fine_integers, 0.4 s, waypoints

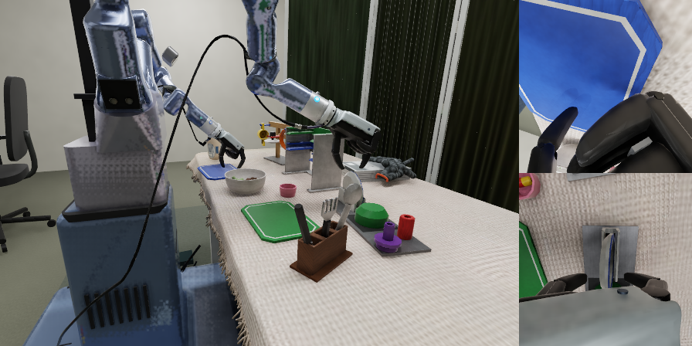R 508 -208 111, -1 0 -100, 99 -11 -1, 43, tips -11 66 133, -10 130 139, -16 85 83, -34 84 78, -53 89 76. L 282 231 17, -9 -54 -84, 94 23 -25, 54, tips 21 58 129, 23 132 136, 23 85 77, 39 86 69, 57 92 62. Camera 102 -782 286, 27 92 -28, 96 -28 0
50785,-20775,11079,-23366,-20850,128,4309,-1081,6578,13263,-1000,12984,13915,-1639,8479,8318,-3420,8392,7823,-5343,8915,7559,28196,23058,1651,16402,22558,-7463,5350,2053,5819,12921,2337,13154,13623,2264,8498,7731,3915,8634,6909,5658,9237,6235

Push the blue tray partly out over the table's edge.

50769,-20784,11060,-23461,-20876,60,4829,-1084,6638,13253,-998,12923,13905,-1641,8478,8325,-3423,8391,7833,-5343,8915,7558,26310,22658,1639,16385,22643,-7367,5100,2053,5723,12928,2337,13162,13624,2264,8498,7730,3914,8634,6909,5660,9237,6238
